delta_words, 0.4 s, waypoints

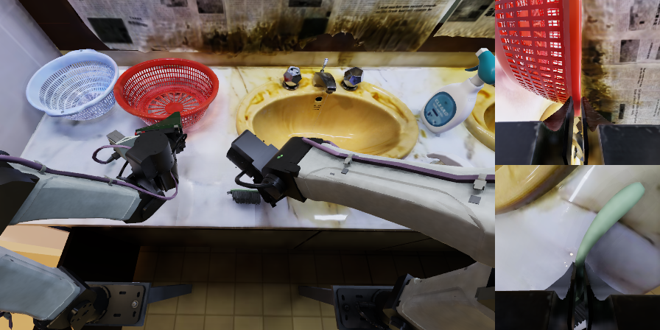R 50 519 207, 16 90 41, 53 27 -80, 7. L -185 440 366, -26 12 96, 9 -98 15, 8. Camera 558, 0 89 46, 100 0 0

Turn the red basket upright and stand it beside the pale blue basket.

R right 4 down 17 away 8 tipaway 1 cw 2 tipright 1 open 23 L right 15 down 13 away 4 tipaway 7 cw 4 tipright 7 close 8
